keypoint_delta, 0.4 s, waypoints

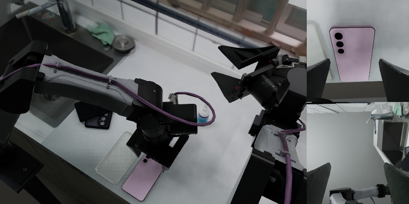R 163 505 470, -47 0 88, -1 100 -1, 87. L -2 727 320, 11 99 10, 84 -4 -55, 80. Camera 769, 0 82 57, 100 0 0

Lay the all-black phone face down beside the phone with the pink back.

R500500500500504500500495500 L455460538518493488520502515
